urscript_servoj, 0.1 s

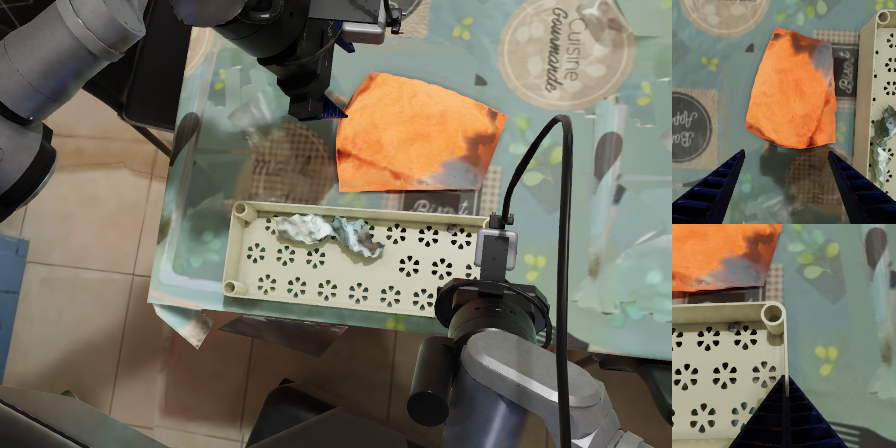R joints -44 -57 81 -122 -8 62 -9, 321 -148 37, 53 15 -83, 27 -96 0, 2. L joints -60 37 -36 -76 67 84 125, 467 96 159, 9 -33 -94, -96 -28 0, 84. Camera 220 -149 858, 11 26 -96, 37 -90 -20
servoj([-0.7641, -0.9939, 1.4217, -2.1339, -0.1470, 1.0894, -0.1497]) # right
rq_move(249) # right
servoj([-1.0467, 0.6536, -0.6361, -1.3316, 1.1767, 1.4587, 2.1764]) # left
rq_move(48) # left

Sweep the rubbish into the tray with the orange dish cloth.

servoj([-0.7575, -0.9881, 1.4270, -2.1193, -0.1452, 1.0772, -0.1495]) # right
rq_move(255) # right
rq_move(49) # left
